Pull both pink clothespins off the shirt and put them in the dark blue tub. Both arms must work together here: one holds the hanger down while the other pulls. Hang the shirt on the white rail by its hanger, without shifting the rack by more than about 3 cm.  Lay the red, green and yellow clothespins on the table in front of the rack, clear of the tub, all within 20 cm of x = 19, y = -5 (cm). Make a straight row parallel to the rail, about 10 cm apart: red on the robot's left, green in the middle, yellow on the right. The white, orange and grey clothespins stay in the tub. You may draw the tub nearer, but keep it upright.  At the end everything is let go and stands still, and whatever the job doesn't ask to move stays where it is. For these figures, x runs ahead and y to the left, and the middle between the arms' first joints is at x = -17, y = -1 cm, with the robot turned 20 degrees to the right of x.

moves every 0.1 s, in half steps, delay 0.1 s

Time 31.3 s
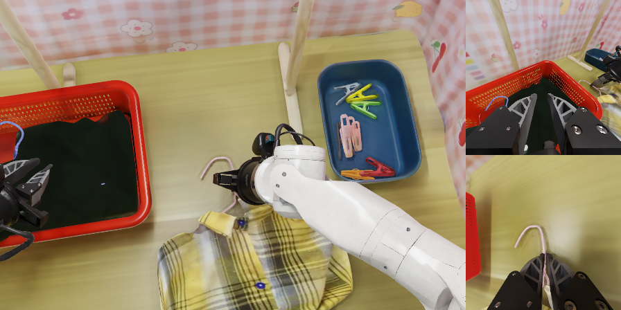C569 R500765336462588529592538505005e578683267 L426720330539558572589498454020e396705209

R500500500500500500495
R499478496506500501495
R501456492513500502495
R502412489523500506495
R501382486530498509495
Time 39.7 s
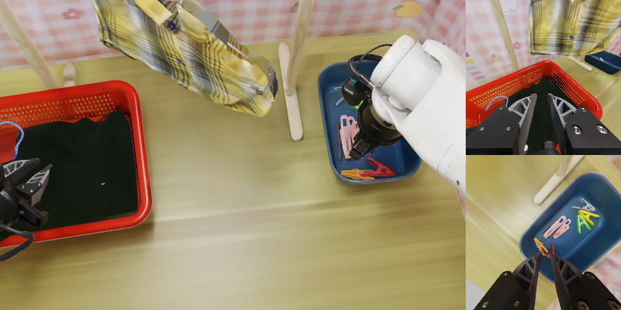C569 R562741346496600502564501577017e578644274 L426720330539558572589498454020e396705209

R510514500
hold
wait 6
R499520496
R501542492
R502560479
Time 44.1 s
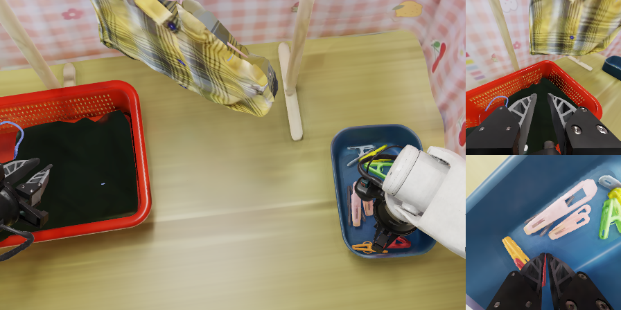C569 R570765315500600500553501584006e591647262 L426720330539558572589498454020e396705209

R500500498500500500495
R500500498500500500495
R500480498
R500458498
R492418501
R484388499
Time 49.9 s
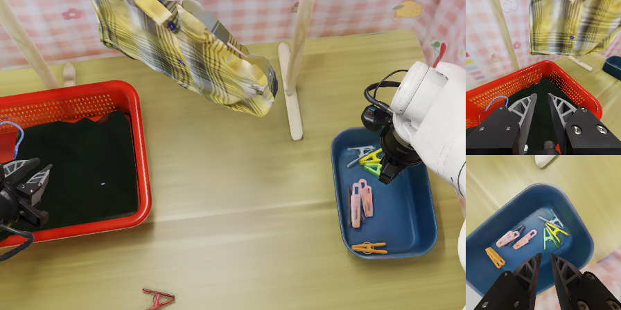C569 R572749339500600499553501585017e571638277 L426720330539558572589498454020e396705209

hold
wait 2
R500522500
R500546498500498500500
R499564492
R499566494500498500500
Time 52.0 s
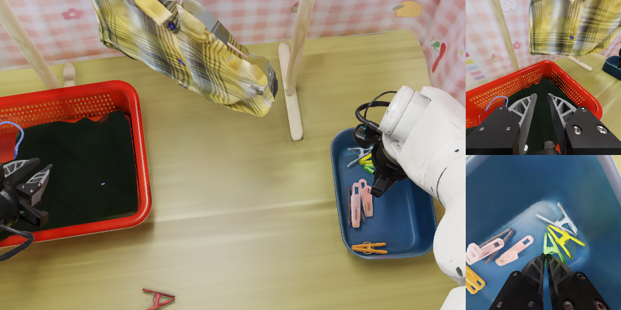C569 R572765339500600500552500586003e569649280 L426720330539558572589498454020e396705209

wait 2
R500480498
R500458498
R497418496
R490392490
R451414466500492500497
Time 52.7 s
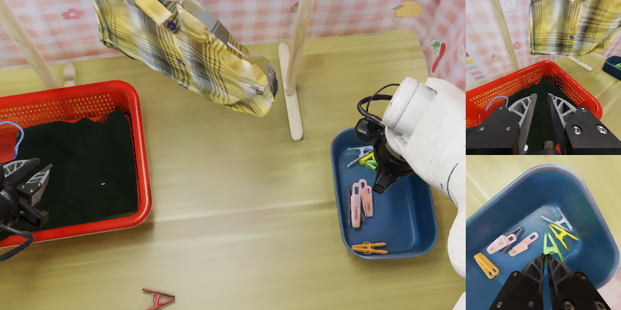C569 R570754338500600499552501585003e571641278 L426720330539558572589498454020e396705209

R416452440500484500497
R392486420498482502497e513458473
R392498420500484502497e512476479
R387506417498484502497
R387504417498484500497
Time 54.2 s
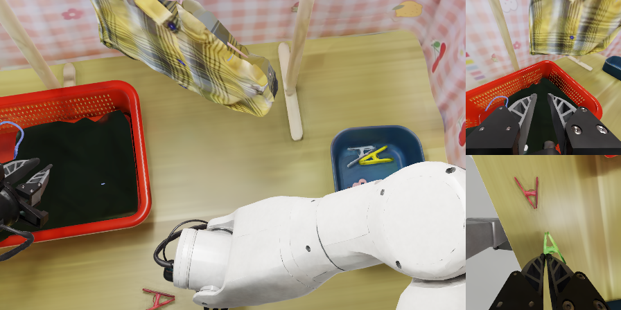C569 R495754284500600500516500599003e549632284 L426720330539558572589498454020e396705209

R502566498
R502548498
R500524500
R502510500
hold
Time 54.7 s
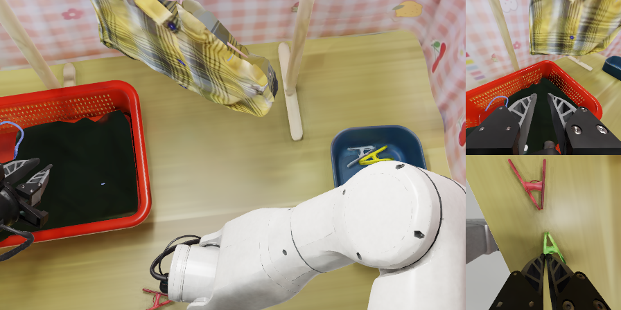C569 R494765283500600499516501599003e544641287 L426720330539558572589498454020e396705209

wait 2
R500500502500500500515
R500500500500500500515
R500478500500500500512
R500458500
R515422516
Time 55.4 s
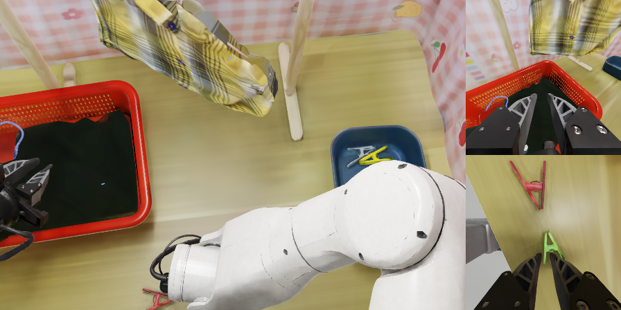C569 R494763283500600499516501599017e545639286 L426720330539558572589498454020e396705209

R529396527502498502500
R562420560506492501500e551414456
R588456579506488501500e551438458
R610482590506492497500
R610488592506492499500
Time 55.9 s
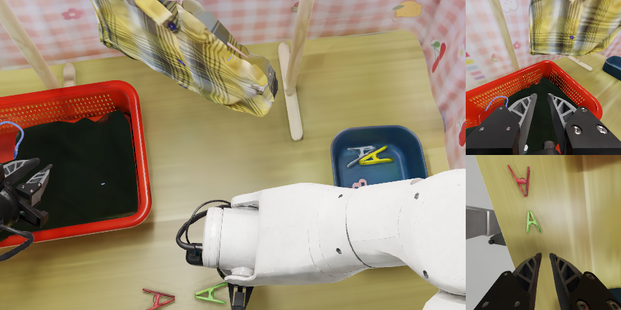C569 R508747294499600501509499600017e556624278 L426720330539558572589498454020e396705209

R610492590506492499500
R612492591506492499500
R610492592506492499500
R612492591506492499500e534510488
R610492590506492499500e533518492
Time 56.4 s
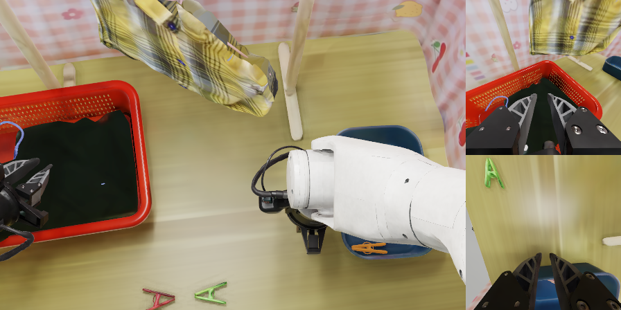C569 R534745317498600505498495600017e564621273 L426720330539558572589498454020e396705209

R610494588506494499500
R608494590506492499500
R610494590506492499500
R607500586506492499500
R605506582506492499500
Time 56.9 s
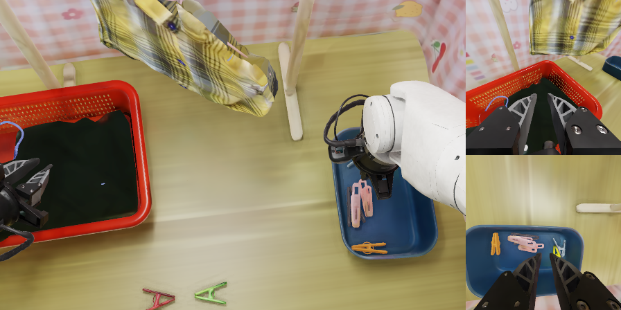C569 R561743339498599510489490599017e570627274 L426720330539558572589498454020e396705209

R571524554
R539540525
R511530506
R502510502
hold
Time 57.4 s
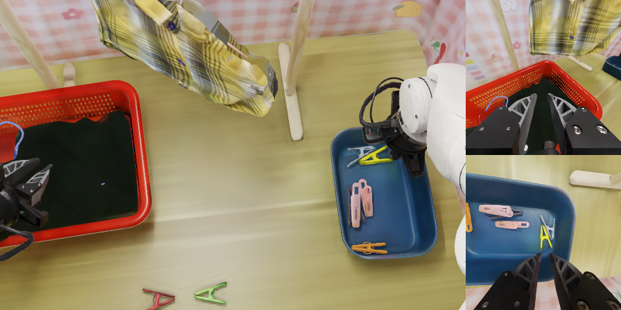C569 R573749348498599512486488598017e570638278 L426720330539558572589498454020e396705209

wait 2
R499522496
R502544491
R502564491
R502568500
R498560502
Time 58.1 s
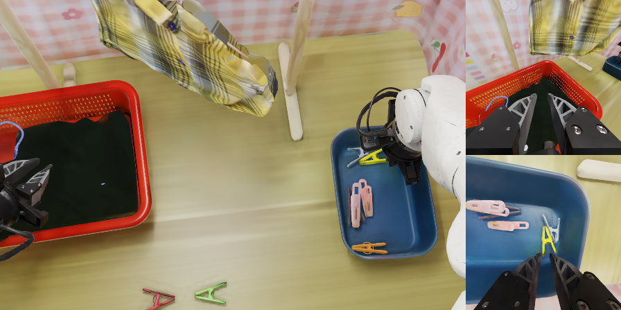C569 R573757348498599512486488598017e570643279 L426720330539558572589498454020e396705209

R498550502
R498526502
R498510500
hold
hold
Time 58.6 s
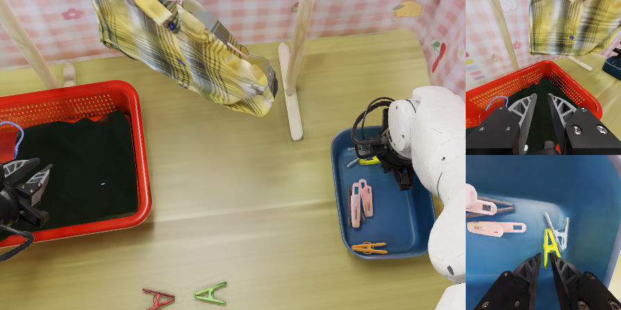C569 R573765348498599512486488598017e568650281 L426720330539558572589498454020e396705209

hold
R498500500500500500483
R500500500500500500483
R500500500500500500493
hold
hold
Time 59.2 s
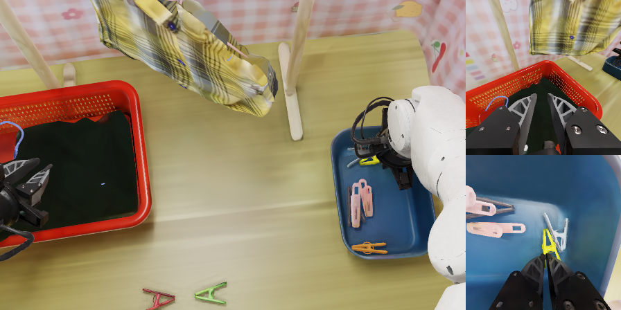C569 R573765348498599512486488598003e568650280 L426720330539558572589498454020e396705209

hold
R500480500
R500460500
R497416496
R494390487
R461412456500504500497
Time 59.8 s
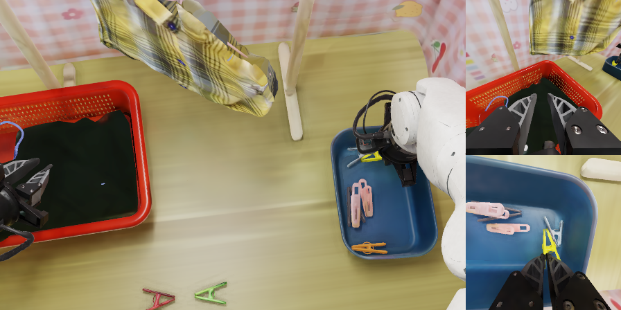C569 R572755347498599511486489598003e569642278 L426720330539558572589498454020e396705209

R431450423496510499497
R412486396492508499497
R410496399494508501497
R409506395492508501497e512474477
R410506397494508501497e511484484
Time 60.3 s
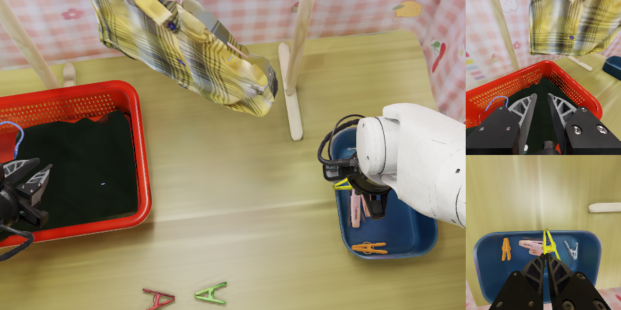C569 R555747327500600508495492600003e571625272 L426720330539558572589498454020e396705209

R406506397494508501497
R407504395494508501497
R408504397494506501497
R410506397492506501497
R414524400492506499497
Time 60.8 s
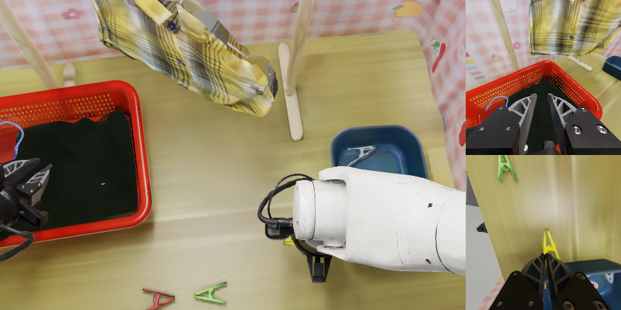C569 R532748301500600503504497600003e571624271 L426720330539558572589498454020e396705209

R417542403494506499497
R448564436e483568540
R478578469
R499566494
R501548496
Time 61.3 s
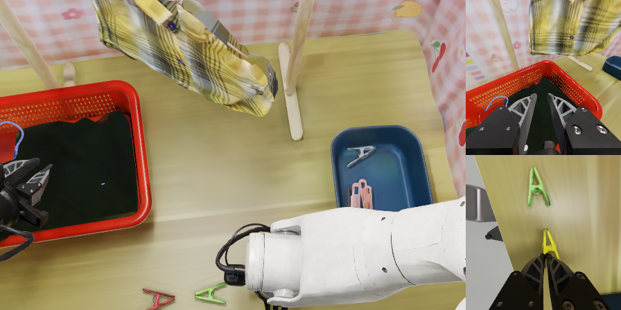C569 R519761286500600500508500600003e568636278 L426720330539558572589498454020e396705209

R502522500
R502508500
hold
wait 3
R500500500500500500515
R500498500500500500515
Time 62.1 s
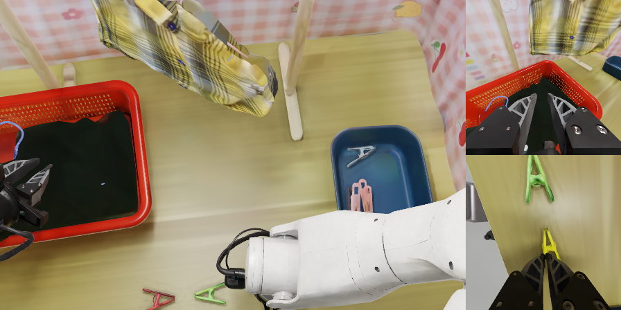C569 R519766286500600500508500600004e567640280 L426720330539558572589498454020e396705209

R500482500500500500512
R500466500
R500430502
R500404502e508414464
R499390506e504402455
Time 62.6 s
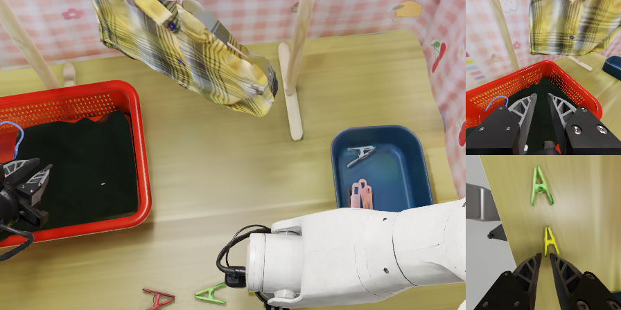C569 R519756285500600499508501600017e568633277 L426720330539558572589498454020e396705209

R499390508
R499416508
R499442506
R500472502e492470481
R500488502e490480492
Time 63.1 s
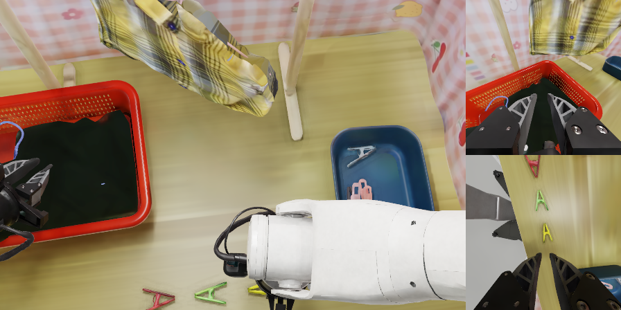C569 R519737286500600500508500600017e570617268 L426720330539558572589498454020e396705209

hold
hold
hold
hold
hold
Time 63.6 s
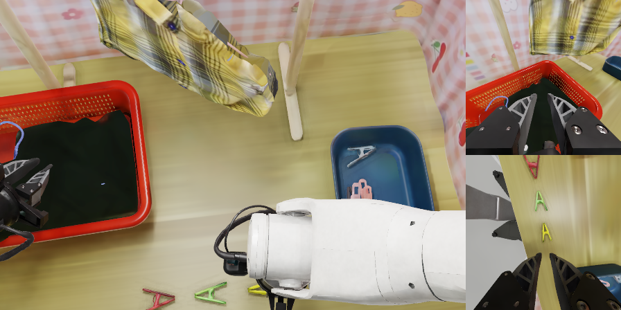C569 R519736286500600500508500600017e568615267 L426720330539558572589498454020e396705209

hold
hold
hold
hold
hold
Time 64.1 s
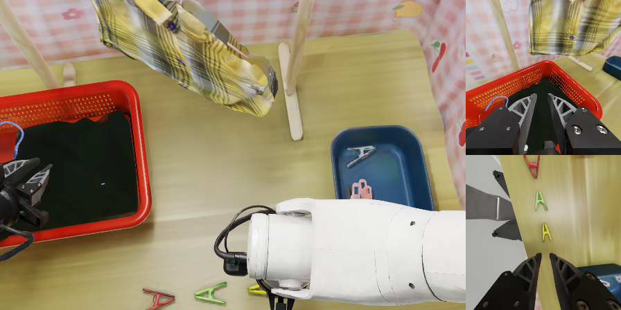C569 R519736286500600500508500600017e568614267 L426720330539558572589498454020e396705209

hold
hold
hold
hold
hold
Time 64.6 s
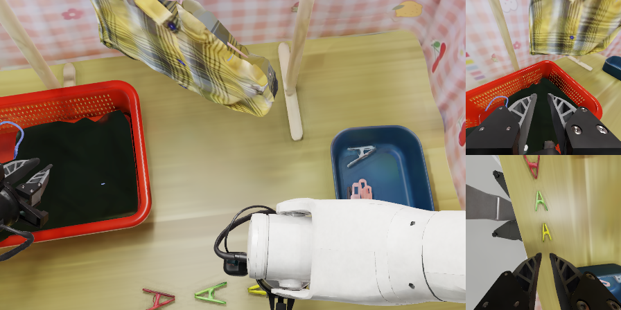C569 R519736286500600500508500600017e568614267 L426720330539558572589498454020e396705209

done
